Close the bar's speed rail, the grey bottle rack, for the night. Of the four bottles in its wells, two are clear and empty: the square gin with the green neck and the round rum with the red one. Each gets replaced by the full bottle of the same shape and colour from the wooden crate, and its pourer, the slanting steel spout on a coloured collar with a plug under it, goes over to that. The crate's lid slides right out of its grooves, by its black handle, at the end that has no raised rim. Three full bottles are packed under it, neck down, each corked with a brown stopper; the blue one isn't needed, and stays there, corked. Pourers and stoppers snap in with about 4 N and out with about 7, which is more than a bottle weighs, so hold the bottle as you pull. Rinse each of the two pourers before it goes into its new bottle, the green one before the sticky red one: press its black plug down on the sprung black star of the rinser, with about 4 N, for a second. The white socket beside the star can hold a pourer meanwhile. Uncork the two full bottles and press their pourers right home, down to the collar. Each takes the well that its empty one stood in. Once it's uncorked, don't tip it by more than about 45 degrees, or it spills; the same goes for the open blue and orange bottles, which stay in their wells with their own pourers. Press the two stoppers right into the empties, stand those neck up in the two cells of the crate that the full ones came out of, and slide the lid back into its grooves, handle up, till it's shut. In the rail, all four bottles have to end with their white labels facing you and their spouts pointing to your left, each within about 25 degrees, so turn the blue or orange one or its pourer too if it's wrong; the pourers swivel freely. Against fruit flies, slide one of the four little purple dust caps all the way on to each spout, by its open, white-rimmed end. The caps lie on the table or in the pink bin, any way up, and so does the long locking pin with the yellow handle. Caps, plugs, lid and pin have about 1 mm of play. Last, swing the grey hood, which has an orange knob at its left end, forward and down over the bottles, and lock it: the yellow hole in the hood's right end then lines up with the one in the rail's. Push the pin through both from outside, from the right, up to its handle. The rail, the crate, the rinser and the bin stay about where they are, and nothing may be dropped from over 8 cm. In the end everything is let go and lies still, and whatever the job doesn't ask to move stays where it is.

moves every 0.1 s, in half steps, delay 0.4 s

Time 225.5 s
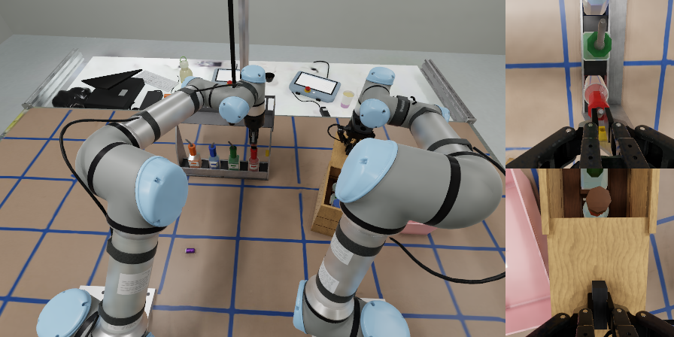C551 R597690428500600500405500531017 L505693434501600500506500600019

R495496485 L500466500
R496496489 L500458500
R496496491 L500452500
R497496492 L500448500
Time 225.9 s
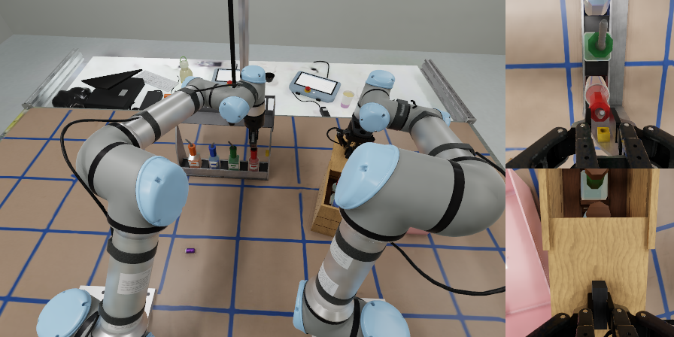C551 R595690424500600500405500531017 L505693434501600499506501600026

R499498494500500500514 L500458500
R499496496500500500510 L500468500
R500498498500500500510 L500480500
R500498498500500500510 L500486500
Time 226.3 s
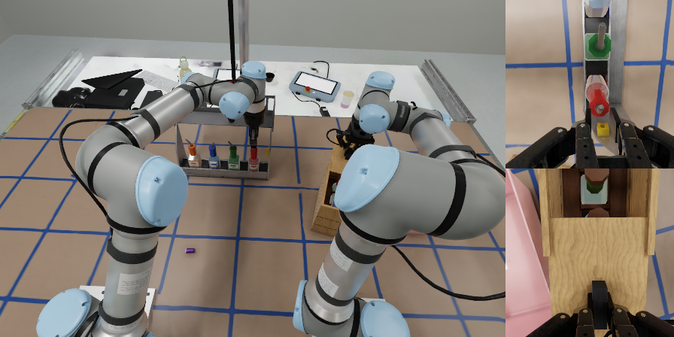C551 R595690423500600500405500531017 L505690434501600499506501600026

R504498509500500500507 L500490500
R506500521 L500492500
R509500525 L500494500
R510502533 L500496500
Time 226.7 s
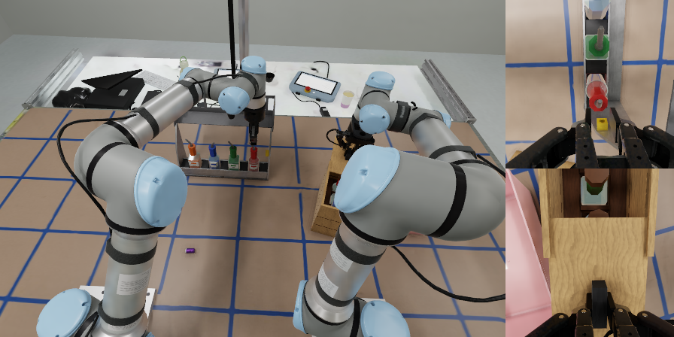C551 R595690422500600500405500531024 L505685434501600499506501600026

R511504539
R510504535
R511504537
R511504539
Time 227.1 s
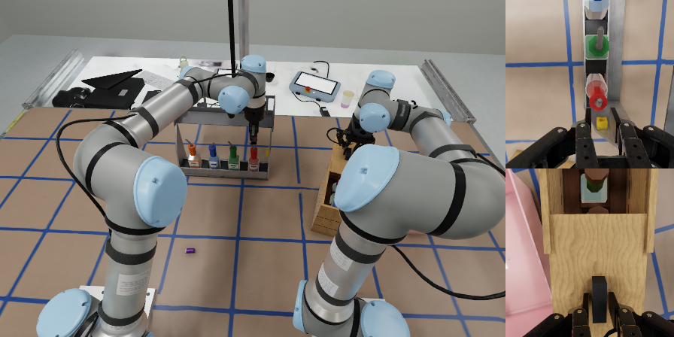C551 R595690424500600500405500531027 L505685434501600499506501600026

R510504535
R507504529
R506502521
R503502516
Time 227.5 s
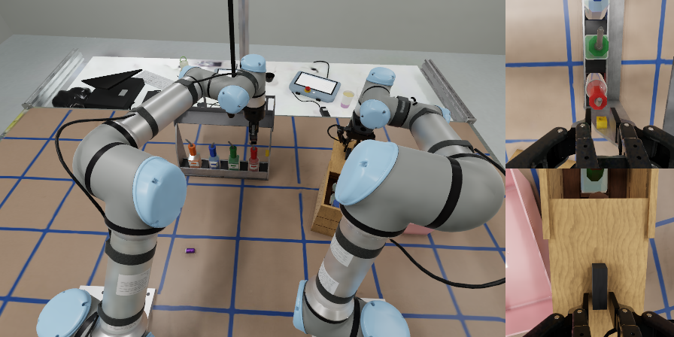C551 R596690427500600500405500531027 L505684434501600499506501600026

R502502512
R501504508
R501504506500500500478
R499504504500500500478
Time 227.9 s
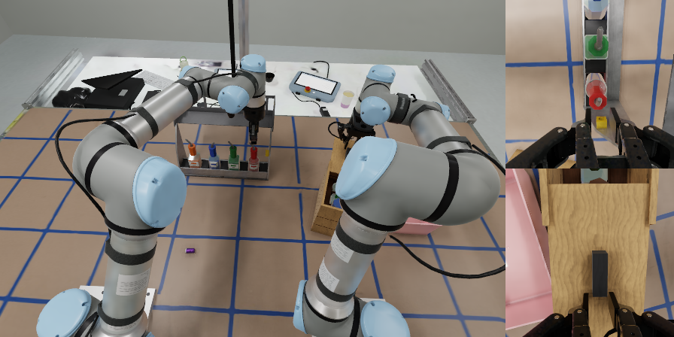C551 R598690431500600500405500531027 L505684434501600499506501600026

R497504492500500500478
R492502481
R489502472500500500489
R487500462
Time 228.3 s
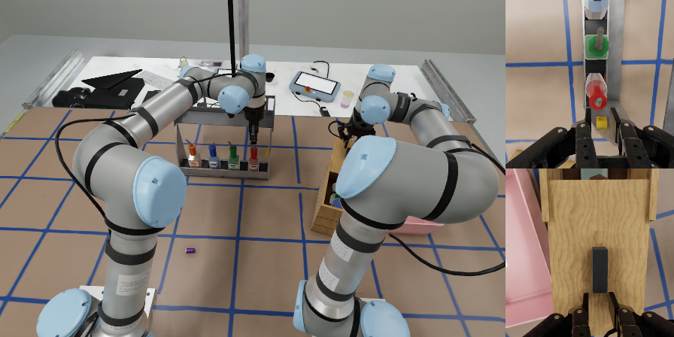C551 R598690432500600500405500531027 L505684434501600499506501600026

R484498458
R483498454
R483498454
R483498452
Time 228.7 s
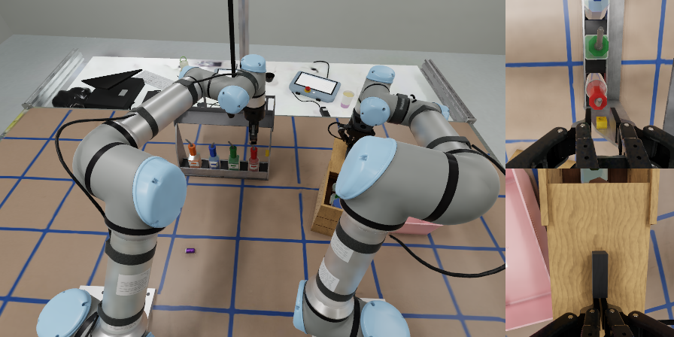C551 R597690430500600500405500531004 L505684434501600499506501600026

R485498452
R485500452
R485500452
R485500454
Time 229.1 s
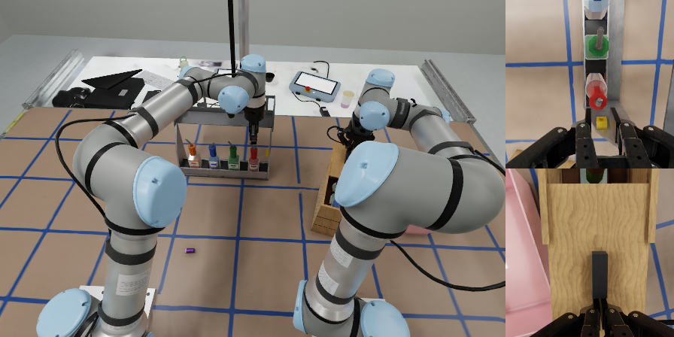C551 R596690425500600500405500531004 L505684434501600499506501600026

R485498452
R485498452
R485498452
R485498452
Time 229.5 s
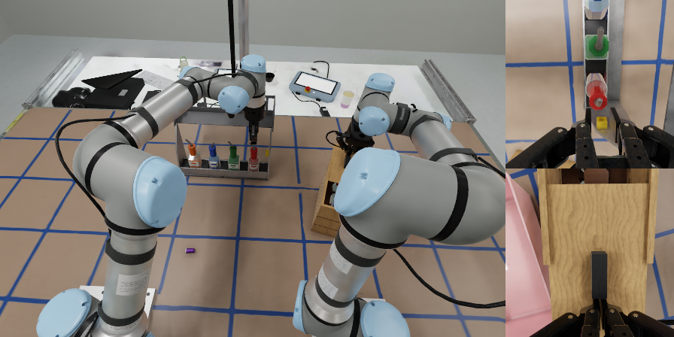C551 R594690420500600500405500531004 L505684434501600499506501600026

R485500452
R485500454
R485500454
R485500454
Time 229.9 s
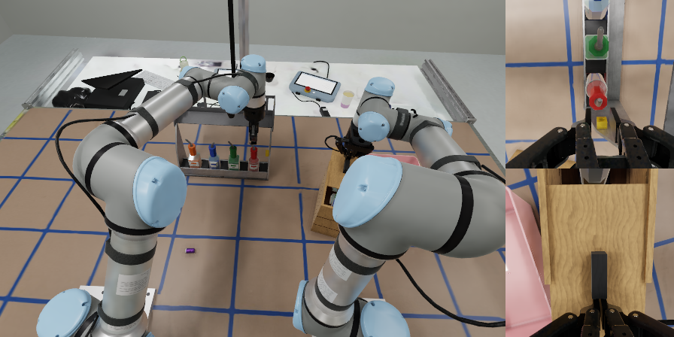C551 R592690415500600500405500531004 L505684434501600499506501600026

R487498454
R487498452
R487498452
R487500452
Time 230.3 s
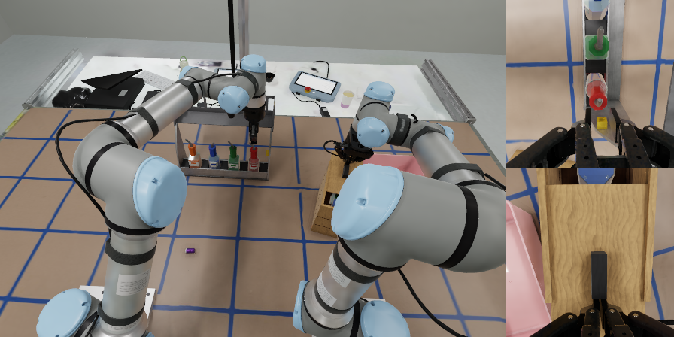C551 R590690409500600500405500531004 L505684434501600499506501600026

R485500452
R485500452
R486500458
R490500465
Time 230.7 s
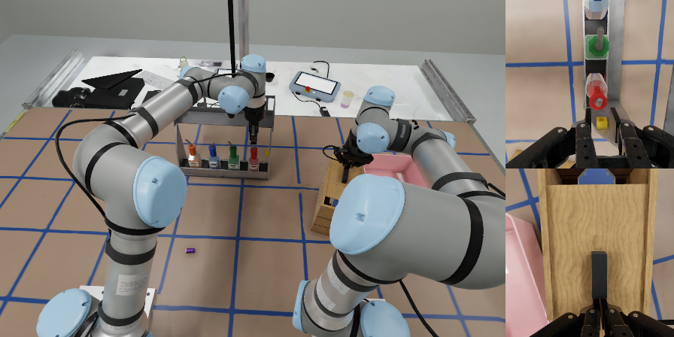C551 R588690404500600500405500531004 L505684434501600499506501600026

R493500473
R494500481
R497500486
R498500490
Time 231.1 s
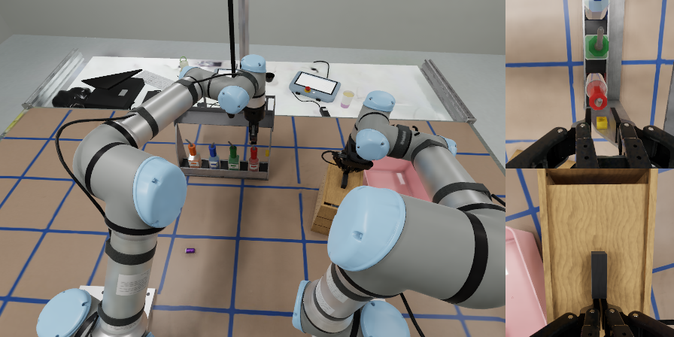C551 R587690398500600500405500531004 L505684434501600499506501600026

R499498494
R500488498
R500476500
R502470502
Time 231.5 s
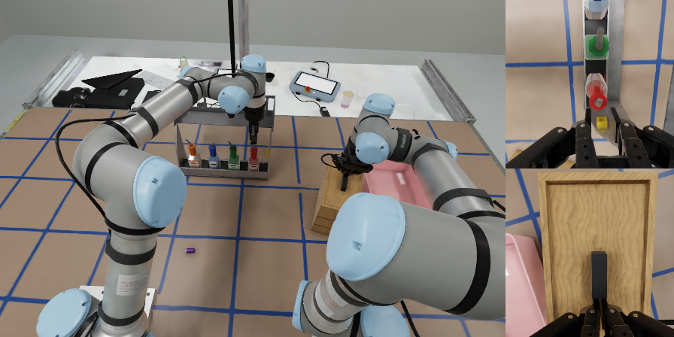C551 R586690395500600500405500531004 L505684434501600499506501600026

R501464504500500500524
R501462504500500500524
R500462502500500500524
R500464502500500500524
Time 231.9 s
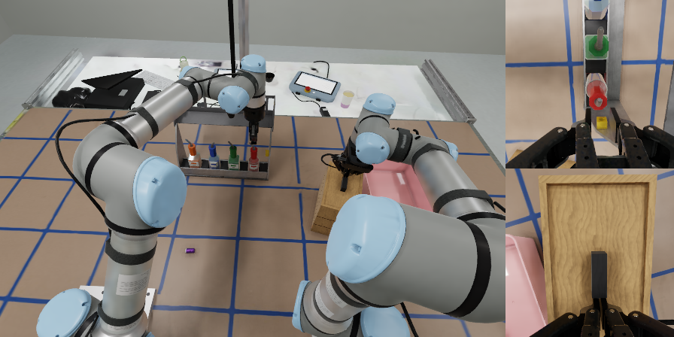C551 R585689395500600500405500531004 L505684434501600499506501600026

R500472500500500500513
R498476498
R496478499
R491480498
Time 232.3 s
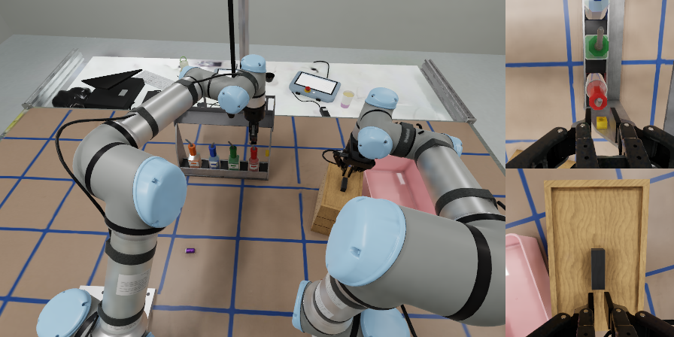C551 R586686395500600500405500531016 L505684434501600499506501600026

R491480498
R491482496
R491482496
R491484498
